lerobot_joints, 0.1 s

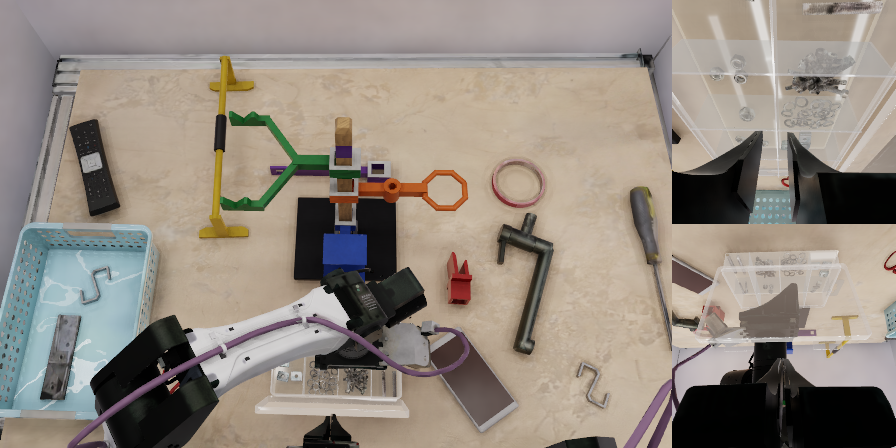R joints 98 105 100 -89 24 -80, 63 22 203, 41 -2 -91, 4 100 0, 0. L joints -59 113 81 -56 -1 33, 194 27 42, 2 -1 -100, -100 3 -2, 22. Camera -7 1 983, 40 2 -92, 0 -100 -2
{"right_j1.pos": 97.7, "right_j2.pos": 105.4, "right_j3.pos": 99.9, "right_j4.pos": -89.0, "right_j5.pos": 24.4, "right_j6.pos": -79.5, "right_grip.pos": 0, "left_j1.pos": -58.7, "left_j2.pos": 113.2, "left_j3.pos": 80.7, "left_j4.pos": -56.4, "left_j5.pos": -1.0, "left_j6.pos": 33.1, "left_grip.pos": 24}

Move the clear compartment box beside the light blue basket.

{"right_j1.pos": 97.7, "right_j2.pos": 105.4, "right_j3.pos": 99.9, "right_j4.pos": -89.0, "right_j5.pos": 24.4, "right_j6.pos": -79.5, "right_grip.pos": 0, "left_j1.pos": -58.4, "left_j2.pos": 113.4, "left_j3.pos": 78.7, "left_j4.pos": -55.1, "left_j5.pos": -0.7, "left_j6.pos": 33.4, "left_grip.pos": 24}
